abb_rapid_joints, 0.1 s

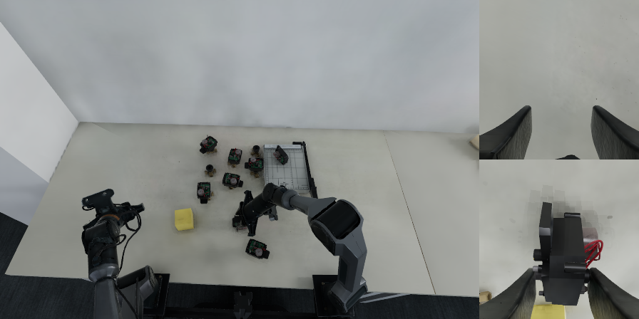R joints 38 112 -58 51 35 81, 240 12 10, -7 49 -87, -100 -10 2, 39. L joints 25 44 -29 -2 40 1, 197 386 171, 58 28 -77, 44 -90 0, 45. Camera -94 -2 937, 54 2 -84, 4 -100 0
T_ROB_R: MoveAbsJ [38.1,111.7,-57.9,51.2,34.9,81.1], vmax, fine, tool0;
T_ROB_R: g_MoveTo 39.4;
T_ROB_L: MoveAbsJ [25.1,44.0,-29.2,-1.6,39.6,1.1], vmax, fine, tool0;
T_ROB_L: g_MoveTo 45.4;

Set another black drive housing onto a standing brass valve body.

T_ROB_R: MoveAbsJ [39.6,107.8,-61.1,43.5,36.8,94.5], vmax, fine, tool0;
T_ROB_R: g_MoveTo 27.5;
